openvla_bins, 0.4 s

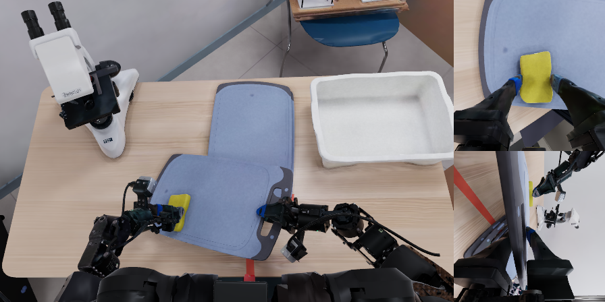R 79 146 866, -86 1 51, -44 -50 -75, 7. L -139 151 949, 52 -8 85, 85 2 -52, 51. Camera 994, -6 -40 -91

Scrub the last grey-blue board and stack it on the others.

128 128 128 128 128 128 0 98 118 127 121 122 120 27
